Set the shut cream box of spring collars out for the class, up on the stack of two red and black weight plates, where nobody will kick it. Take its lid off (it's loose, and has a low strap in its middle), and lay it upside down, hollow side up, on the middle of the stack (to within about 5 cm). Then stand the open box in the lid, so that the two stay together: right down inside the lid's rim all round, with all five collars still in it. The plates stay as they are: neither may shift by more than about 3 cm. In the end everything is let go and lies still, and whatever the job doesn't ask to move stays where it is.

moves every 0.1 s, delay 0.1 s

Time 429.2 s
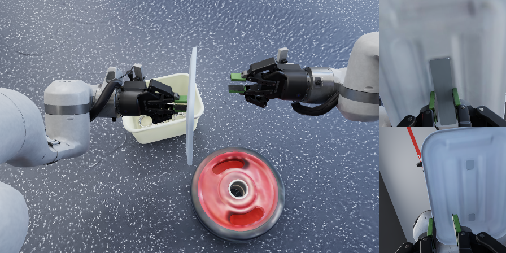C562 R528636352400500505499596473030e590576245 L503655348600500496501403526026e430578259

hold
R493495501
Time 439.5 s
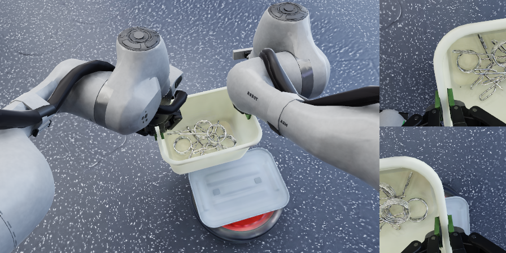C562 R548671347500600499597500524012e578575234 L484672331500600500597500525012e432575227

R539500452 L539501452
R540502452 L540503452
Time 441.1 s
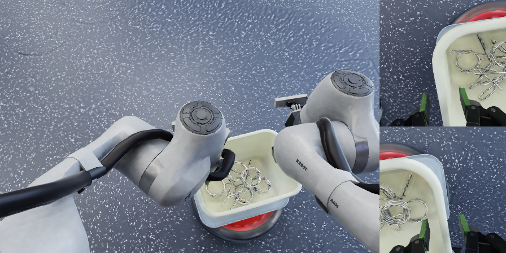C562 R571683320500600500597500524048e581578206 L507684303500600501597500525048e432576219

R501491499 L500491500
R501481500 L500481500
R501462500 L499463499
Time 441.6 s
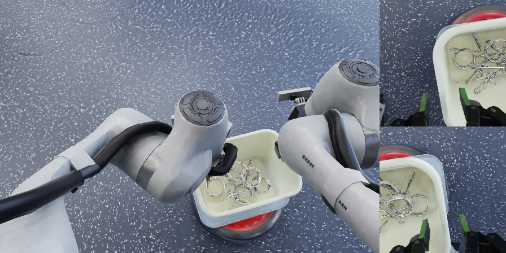C562 R571673320500600500597500524048e581579203 L508674303500600501597499525048e430577216

R501472499 L499472500
R501491500 L499491501
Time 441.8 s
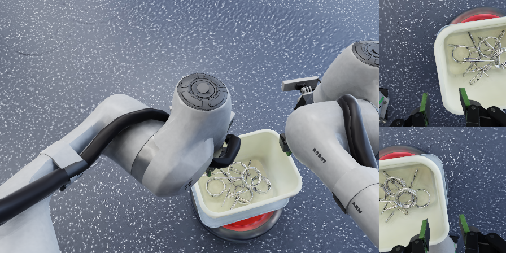C562 R571664319500600500597500524048e582580200 L508665303501600501597499525048e429578214

R501497501 L499497501
hold
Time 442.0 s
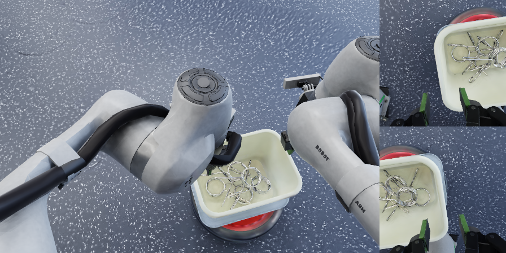C562 R571663319500600500597500524048e582580200 L508664303500600501597499525048e429578214

hold
hold
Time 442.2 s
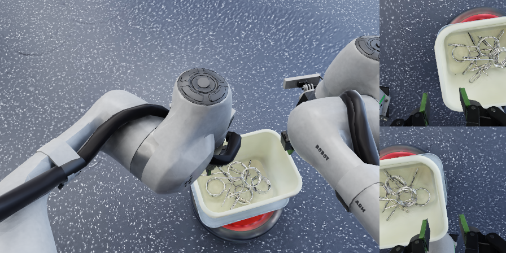C562 R571663319500600500597500524048e582580200 L507664303500600501597500525048e429578214

hold
hold
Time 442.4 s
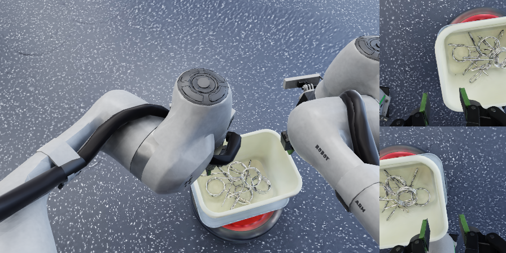C562 R571663319500600500597500524048e582580200 L507664303500600501597500525048e429578214

hold
hold
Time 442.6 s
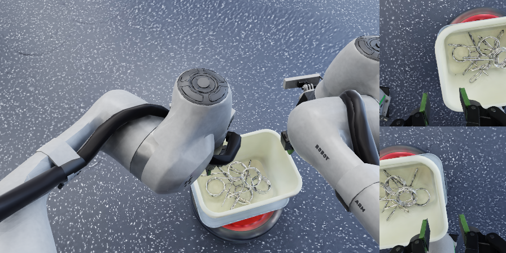C562 R571663320500600500597500524048e582580200 L507664303500600501597500525048e429578214

hold
hold
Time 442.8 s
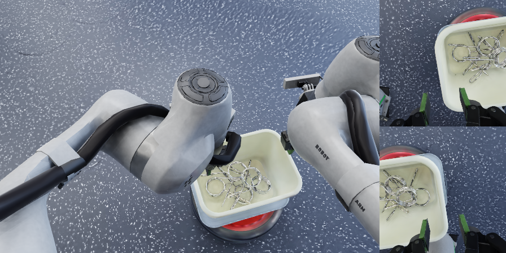C562 R571663320500600500597500524048e582580200 L507664303500600501597500525048e429578214

hold
hold
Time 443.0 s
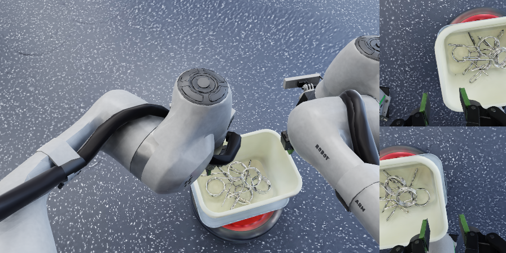C562 R571663320500600500597500524048e582580200 L507664303500600501597500525048e429578214

hold
hold
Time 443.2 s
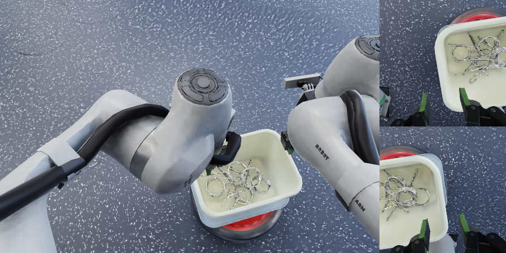C562 R571663320500600500597500524048e582580200 L507664303500600501597500525048e429578214

done
